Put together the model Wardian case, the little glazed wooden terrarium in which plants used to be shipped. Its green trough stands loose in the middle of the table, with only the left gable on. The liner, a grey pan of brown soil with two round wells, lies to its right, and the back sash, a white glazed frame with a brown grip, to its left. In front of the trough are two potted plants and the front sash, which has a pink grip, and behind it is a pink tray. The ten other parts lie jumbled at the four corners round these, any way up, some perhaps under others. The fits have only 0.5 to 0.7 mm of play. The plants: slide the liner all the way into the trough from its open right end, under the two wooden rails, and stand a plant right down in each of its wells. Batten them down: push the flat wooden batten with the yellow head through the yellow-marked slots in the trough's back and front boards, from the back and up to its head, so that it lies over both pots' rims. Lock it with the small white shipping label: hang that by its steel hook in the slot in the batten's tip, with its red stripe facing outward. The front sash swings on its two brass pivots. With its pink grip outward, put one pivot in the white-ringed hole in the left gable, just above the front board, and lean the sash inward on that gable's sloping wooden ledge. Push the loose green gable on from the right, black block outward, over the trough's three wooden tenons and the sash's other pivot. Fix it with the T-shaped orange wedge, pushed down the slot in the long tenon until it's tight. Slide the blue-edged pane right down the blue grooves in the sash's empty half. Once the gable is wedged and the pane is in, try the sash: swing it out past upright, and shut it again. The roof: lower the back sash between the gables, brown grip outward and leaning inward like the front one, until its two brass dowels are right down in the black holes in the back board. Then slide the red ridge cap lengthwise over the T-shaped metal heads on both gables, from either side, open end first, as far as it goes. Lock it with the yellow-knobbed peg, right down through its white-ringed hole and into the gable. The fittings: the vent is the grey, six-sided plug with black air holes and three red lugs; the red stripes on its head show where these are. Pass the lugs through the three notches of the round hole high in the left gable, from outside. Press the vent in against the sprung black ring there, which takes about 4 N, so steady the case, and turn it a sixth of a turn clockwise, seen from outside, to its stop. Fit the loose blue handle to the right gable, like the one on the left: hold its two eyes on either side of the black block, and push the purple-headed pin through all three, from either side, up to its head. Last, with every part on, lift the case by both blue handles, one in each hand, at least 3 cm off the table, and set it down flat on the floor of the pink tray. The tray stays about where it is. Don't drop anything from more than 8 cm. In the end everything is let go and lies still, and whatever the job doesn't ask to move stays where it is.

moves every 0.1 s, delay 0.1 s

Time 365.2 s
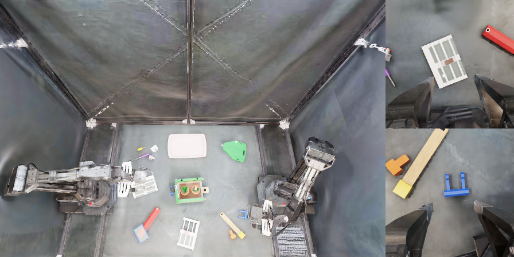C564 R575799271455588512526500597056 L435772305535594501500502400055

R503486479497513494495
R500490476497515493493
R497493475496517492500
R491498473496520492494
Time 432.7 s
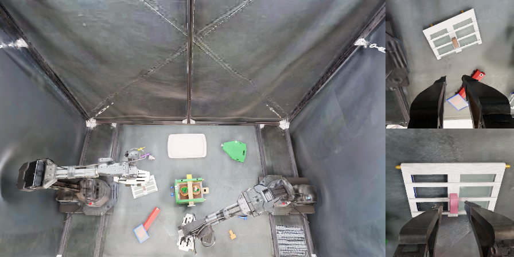C564 R495810253498600497474497403015 L435772304499600500600501499021

R500500500500500500486
R499500499500500500491
R499499499500500500491
R499500499500500500491
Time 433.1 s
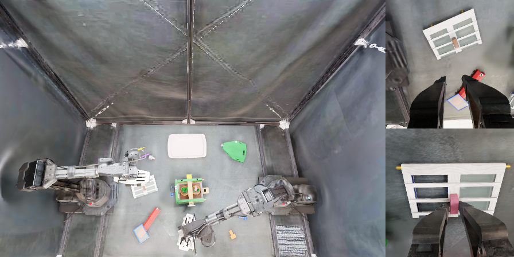C564 R495810253499600498474497403010 L435772304499600500600501499021

hold
hold
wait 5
R500491500
R501483500
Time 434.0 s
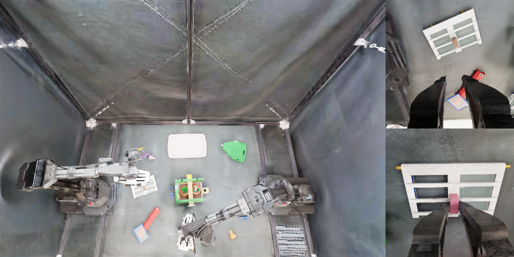C564 R495810253499600498474498403010 L435772304499600500600501499021

R501476502502501500491
R500471503503502501491
R500468505504503502491
R500467506504504503491
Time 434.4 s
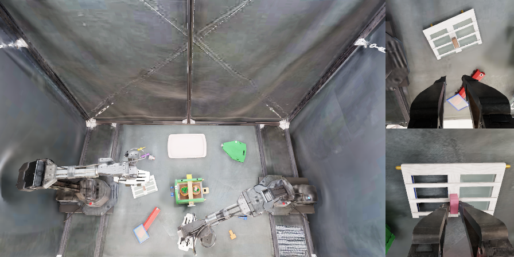C564 R496806255501600502472502404010 L435772304499600500600501499021

R501468507505505503491
R502469509506506503491
R504469511508507503491
R504467514509508503491
